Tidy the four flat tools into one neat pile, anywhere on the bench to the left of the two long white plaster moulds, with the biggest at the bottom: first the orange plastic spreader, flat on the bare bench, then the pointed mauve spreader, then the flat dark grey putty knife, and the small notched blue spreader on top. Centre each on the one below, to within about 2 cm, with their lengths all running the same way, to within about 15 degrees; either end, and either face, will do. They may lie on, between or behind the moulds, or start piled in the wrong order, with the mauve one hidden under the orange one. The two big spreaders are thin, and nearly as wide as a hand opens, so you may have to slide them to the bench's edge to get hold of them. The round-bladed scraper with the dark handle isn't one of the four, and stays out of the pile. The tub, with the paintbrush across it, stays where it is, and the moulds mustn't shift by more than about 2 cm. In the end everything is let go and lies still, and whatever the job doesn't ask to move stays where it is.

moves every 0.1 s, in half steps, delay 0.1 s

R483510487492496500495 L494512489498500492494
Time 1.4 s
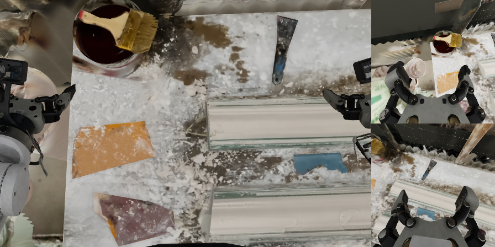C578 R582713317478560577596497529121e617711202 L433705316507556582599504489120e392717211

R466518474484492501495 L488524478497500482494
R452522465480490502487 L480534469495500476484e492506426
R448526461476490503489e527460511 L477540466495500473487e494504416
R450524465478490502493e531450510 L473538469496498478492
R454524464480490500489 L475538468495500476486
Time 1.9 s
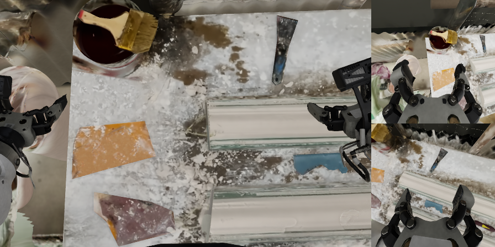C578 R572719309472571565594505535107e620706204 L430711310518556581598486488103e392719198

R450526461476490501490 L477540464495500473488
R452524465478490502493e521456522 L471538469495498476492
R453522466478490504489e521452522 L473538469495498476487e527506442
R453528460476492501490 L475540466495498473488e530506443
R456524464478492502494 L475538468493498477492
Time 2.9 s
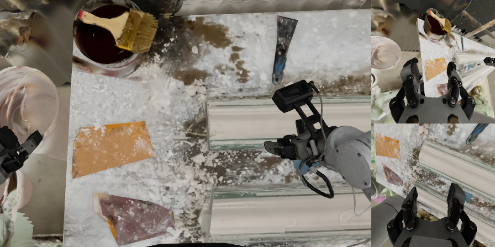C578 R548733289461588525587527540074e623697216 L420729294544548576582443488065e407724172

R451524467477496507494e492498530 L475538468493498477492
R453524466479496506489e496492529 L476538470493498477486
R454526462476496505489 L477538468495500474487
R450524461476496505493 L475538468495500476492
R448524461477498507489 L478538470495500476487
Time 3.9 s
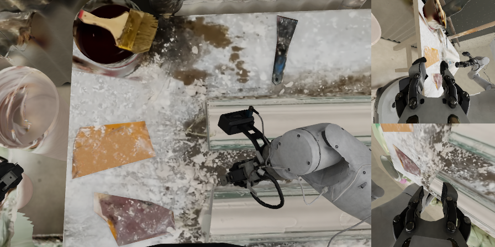C578 R522746269450586486581552527042e614704229 L411746278563529572548413493032e410721164

R468518472486498503500e493496516 L490528482497500486500
R466518470487500505491e495490517 L493526485497500486500e476484494
R459524469484502503491 L494532479498500478500e469482496
R448530455480500504495 L492552469491502477500
R466518472486500503500 L496534480493502487500
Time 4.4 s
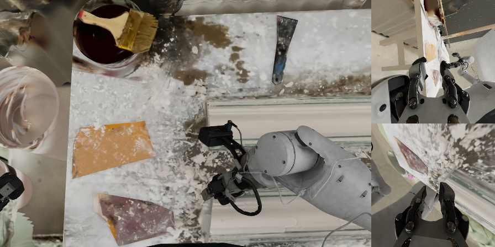C578 R511752261447581474579558518031e610707233 L409754272568519571532405495032e406719164

R468522470486500503492e488506511 L497528486497500486500
R457528466485502505492e482512510 L499534484498500478500e474490511
R453532460484500503495 L500546480495500476500e466488515
R468520472488500502500 L500536482493502487500
R477520476492500502500 L504528489496502489500
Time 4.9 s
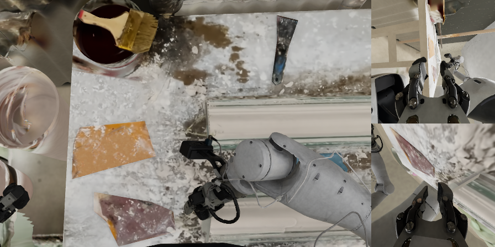C578 R501758253444575465577563510023e604712235 L408763268570509571516401498032e402718167

R478524482 L503522493498502488500
R480526480494500501500 L503524493498500488500e478492514
R484520483 L503518495498500490500e474488511
R487516486e494502503 L504520491497502494500
R488514490e495500505 L505514493499502494500
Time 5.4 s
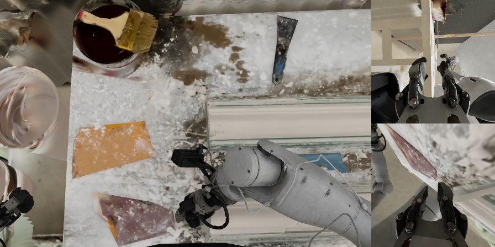C578 R497762249443573462577564507023e601716234 L409768266571504570506400499032e399718170

R491510494498500500500 L502510498
R491508494 L502508498499500496500e485492507
R492508491 L504508497499500494500e483490507
R492510489496500501500 L505512493
R493510493 L503508495499500496500
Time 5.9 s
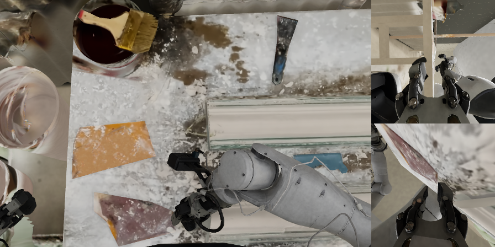C578 R495765248443573462577564507023e600716234 L409770265572502569502400500032e397717172

R495506495
R497502496
hold
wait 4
R500504498
R500510498
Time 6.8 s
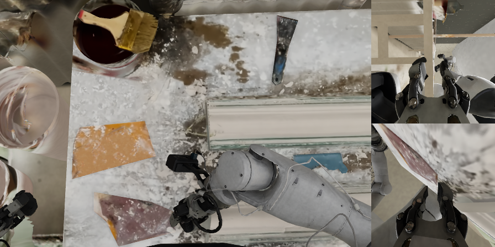C578 R494766247443572461576564506023e600717234 L410771265572501570501400500032e397718173

R502512498
R502510500
R502508500
R500508500
R500508500
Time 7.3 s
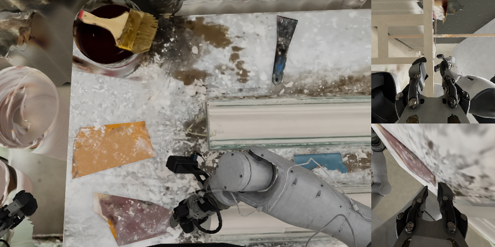C578 R494768246442572461576565506023e599718234 L410771265572501570501400500032e397718173

R500500500
R500500500
hold
hold
R482500502
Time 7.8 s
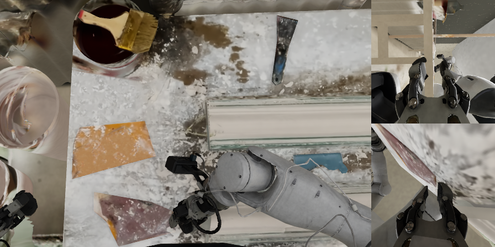C578 R493768246442572461576565506022e598718234 L410771265572501570501400500032e397718173

R462500501
R452500503500498502500
R453500507
R453500509
R453500507
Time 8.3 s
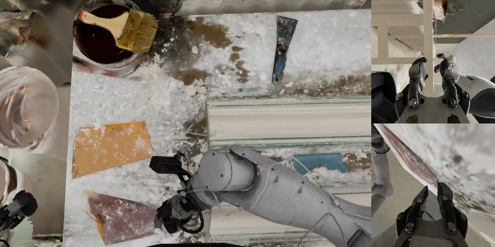C578 R483768246442571460576565506022e591721237 L410771265572501570501400500032e397718173

R454502507
R454500507502498500500
R453500509
R453500509
R453500507500498500500
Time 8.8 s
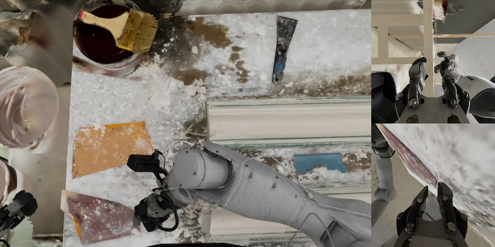C578 R471768248442571460576565507022e580723241 L410771265572501570501400500032e397718173

R453500507
R457500508
R463502507
R471502506
R491478504
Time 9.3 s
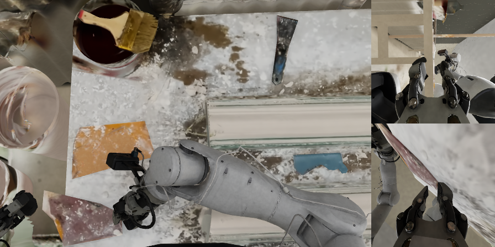C578 R460768248442571459575565507022e570724244 L410771265572501570501400500032e397718173

R505456505
R505464505
R503486506
R503498504e502492508
R501498504e502492508
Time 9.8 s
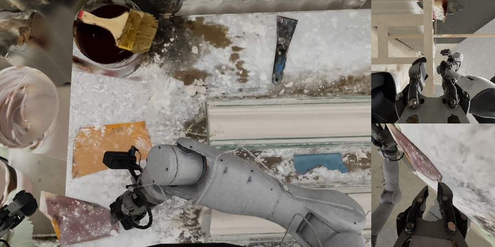C578 R460763249443571459576565507022e570723246 L410771265572501570501400500032e397718173

R503498504
hold
hold
hold
hold
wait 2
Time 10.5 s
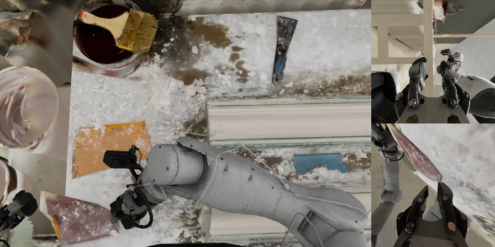C578 R460762249443571459576565508022e571722247 L410771265572501570501400500032e397718172

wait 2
R515484505506500497500 L512502498
R531466510509502494500 L521502494
R542460526513504493505 L530502488
R548464539517508491505 L534500487
R550470545518508490500 L534500487e500488478
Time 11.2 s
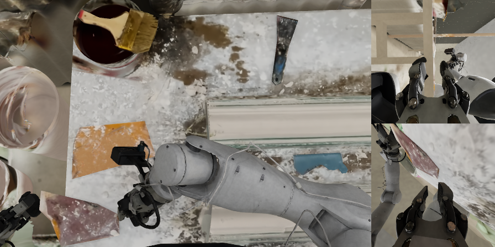C578 R467756252445576465579561509025e576717249 L414771264572501570501400500032e399718170

R550480549520506488508 L535500491e499490484
R552488557520508486507e544400548 L536502495
R550490559519510484500 L535500499
R550490559519510484507 L522500500498502500468
R548490558519510484507 L508500498498502500468
